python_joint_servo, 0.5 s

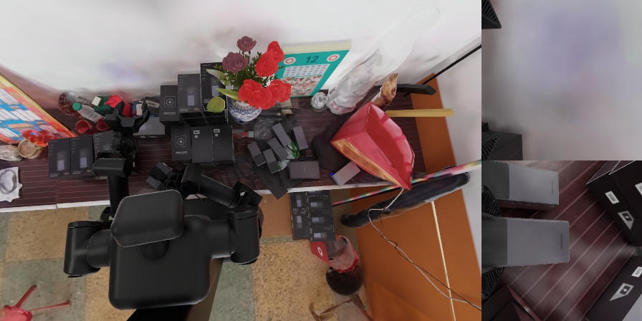R joints -13 -10 56 -117 -63 76 -55, 241 132 83, 34 37 -86, 74 -68 0, 50. L joints -1 12 0 -118 13 37 -2, 587 229 255, 96 -13 -26, -14 -99 -1, 103. Camera 121 -226 1216, 15 -1 -99, -8 -100 0
right.servo_j([-0.228, -0.178, 0.977, -2.045, -1.093, 1.321, -0.958])
right.gripper.move(0.050)
left.servo_j([-0.014, 0.217, 0.000, -2.066, 0.220, 0.647, -0.035])
left.gripper.move(0.103)

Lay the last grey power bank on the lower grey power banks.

right.servo_j([-0.171, -0.170, 0.849, -2.176, -1.462, 1.422, -1.341])
right.gripper.move(0.056)
